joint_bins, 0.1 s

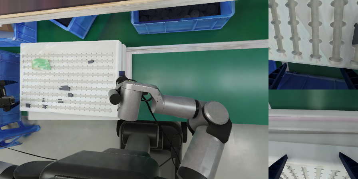R joints -50 -32 49 -120 -51 85 78, 303 47 208, 14 37 -92, -99 2 -14, 102. L joints -8 87 -14 -45 -67 -72 51, 278 643 210, 24 -15 -96, -97 3 -25, 102. Camera 300 -198 995, -1 22 -98, 0 -98 -22

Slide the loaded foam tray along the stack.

129 128 129 130 130 125 126 255 125 126 127 130 126 129 129 255
